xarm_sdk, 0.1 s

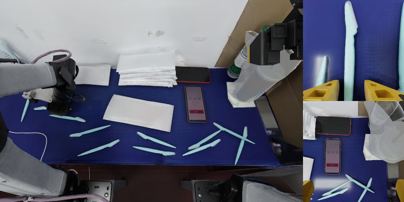R 283 -271 300, 47 1 -88, 2 -100 0, 94. L 294 370 13, -2 57 -82, 100 0 -2, 27. Camera 52 -1 541, 45 1 -89, 0 -100 -1
right.set_servo_cartesian([283.0, -271.4, 299.8, -179.8, -28.0, 0.8])
right.set_gripper_position(850)
left.set_servo_cartesian([293.7, 370.0, 13.1, -178.4, -34.4, 89.3])
left.set_gripper_position(243)

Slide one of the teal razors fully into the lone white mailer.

right.set_servo_cartesian([283.0, -271.4, 299.9, -179.8, -28.0, 0.8])
left.set_servo_cartesian([291.9, 370.8, 8.2, -177.7, -34.4, 88.7])
left.set_gripper_position(226)
